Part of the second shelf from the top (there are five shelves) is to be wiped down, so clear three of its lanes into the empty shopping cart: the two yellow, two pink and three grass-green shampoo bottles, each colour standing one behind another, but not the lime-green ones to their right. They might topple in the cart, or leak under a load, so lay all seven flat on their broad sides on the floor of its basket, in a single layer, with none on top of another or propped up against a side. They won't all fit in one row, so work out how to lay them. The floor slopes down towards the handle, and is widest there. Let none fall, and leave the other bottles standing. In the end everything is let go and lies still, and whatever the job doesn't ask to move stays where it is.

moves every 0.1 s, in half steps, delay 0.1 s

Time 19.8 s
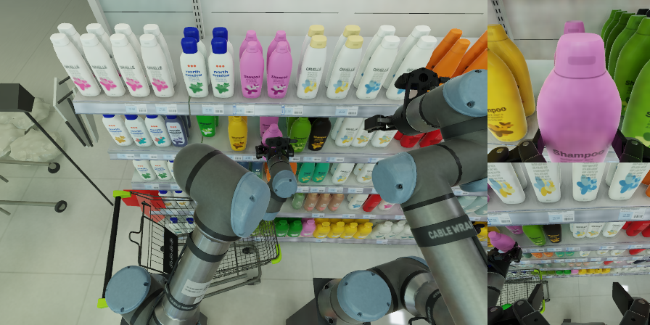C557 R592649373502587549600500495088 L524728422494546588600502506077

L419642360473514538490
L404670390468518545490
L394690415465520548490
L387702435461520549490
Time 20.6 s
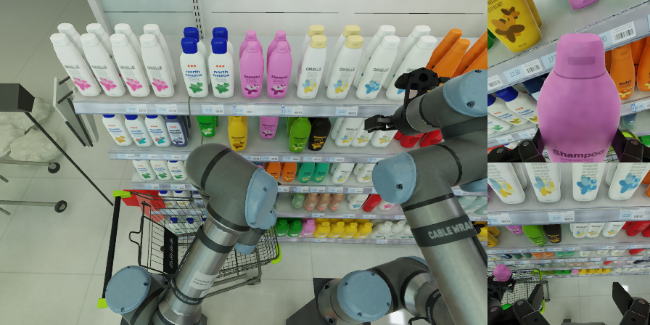C557 R592649373502587549600500495088 L501769398486565574593535487077

L380712471454526539490
L378714472454528536490
L380714474453528534490
L379714477453528532490
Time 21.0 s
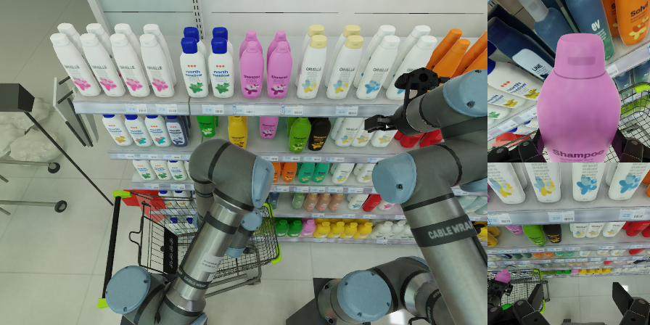C557 R592649373502587549600500495088 L487794394481576563583546469077

L381714478453530529490
L381714478452530527490
L379714480453530526490
L379714480453530523490
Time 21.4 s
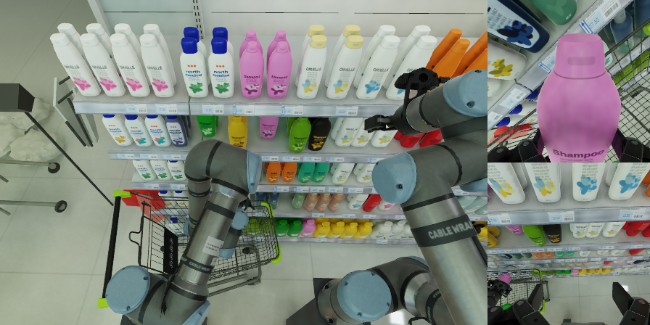C557 R592649373502587549600500495088 L474817392478583551573548452077

L379716480454530520490
L381716481455530519490
L379716482457530518490
L383710484460530515490
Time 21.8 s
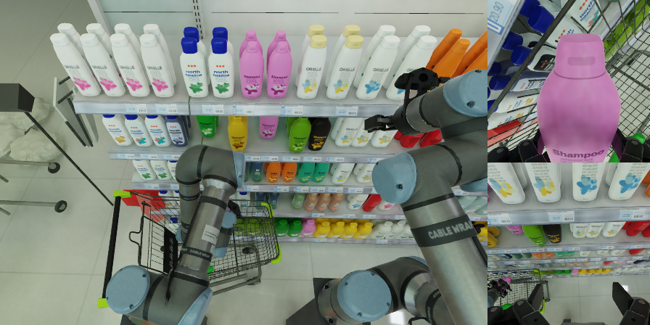C557 R592649373502587549600500495088 L457846389474590535560543433077

L387704486462530515490
L400680491468526513490
L414660494475522511490
L434624498481518509490
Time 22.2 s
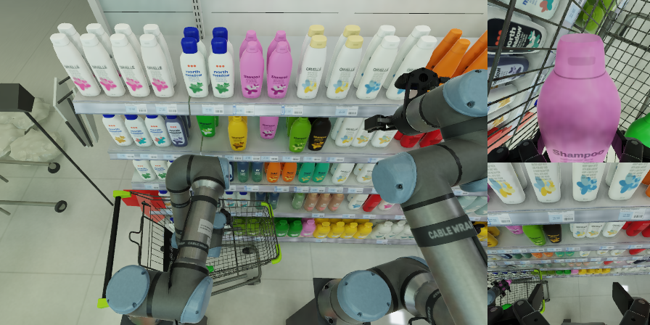C557 R592649373502587549600500495088 L445868387472593524550536421077

L450594499488514508490
L469560501493508504490
L480534502497506503490
L490518504
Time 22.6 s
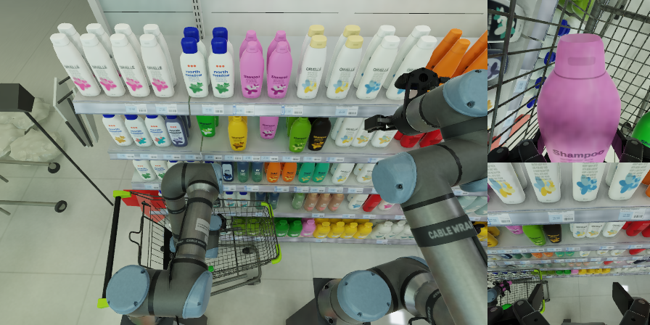C557 R592649373502587549600500495088 L438883387471594519543531415077

L496508504
L498502504
L500500506
L500498506
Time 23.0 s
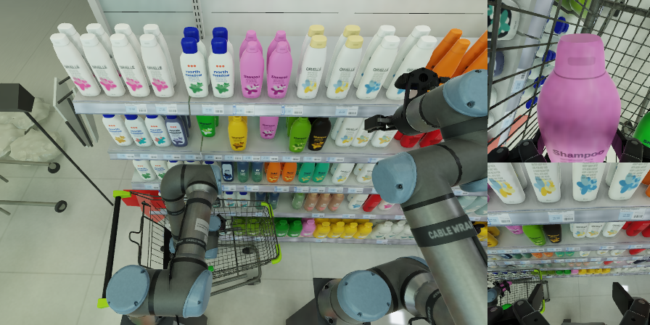C557 R592649373502587549600500495088 L436885386470594519542531414077

L501498504
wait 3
L494512503500500503490
L487524504501502504490
L470558506502506509490
